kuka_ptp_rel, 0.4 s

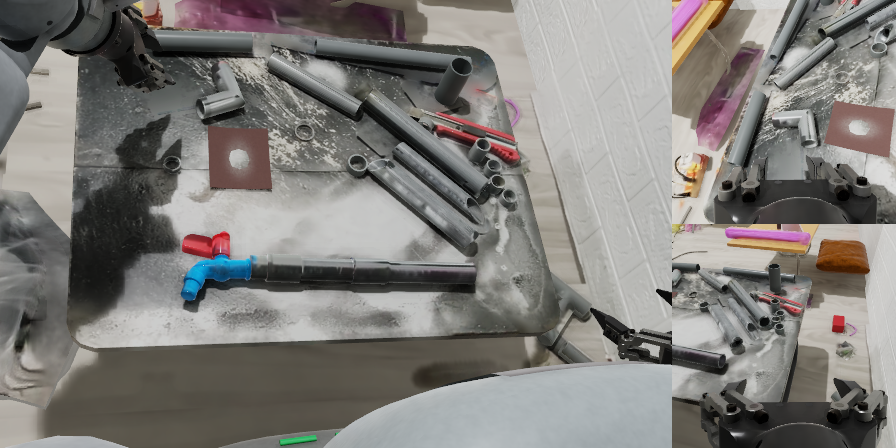R joints -111 79 73 135 15 -35 -42, 290 -343 105, 77 20 -60, 23 -97 -2, 97. L joints 20 -47 5 -87 6 35 64, 606 176 100, 40 -43 -81, -91 -33 -27, 42. Camera -6 209 841, 46 -25 -85, -12 -97 22

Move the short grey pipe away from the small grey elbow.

L: PTP_REL {A1 -13.56, A2 -8.83, A3 9.19, A4 16.29, A5 5.57, A6 -5.49, A7 7.88}
L: GRIP(41.4)
